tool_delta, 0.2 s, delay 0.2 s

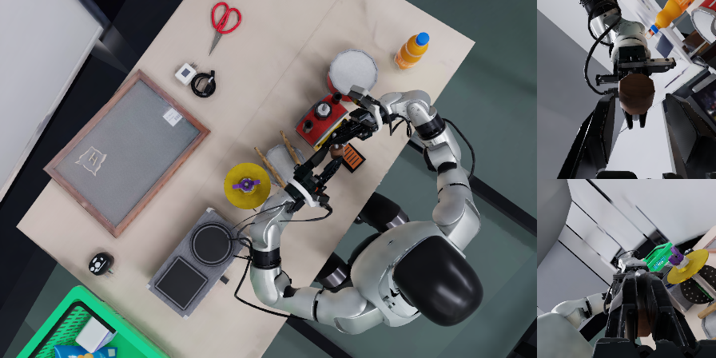R 138 932 175, -83 -24 -50, -50 72 48, 8. L 137 957 144, 70 4 71, -53 70 48, 43. Camera 1194, 0 100 10, 100 0 0

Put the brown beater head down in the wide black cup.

R492495472493508498492 L500498470501500498499
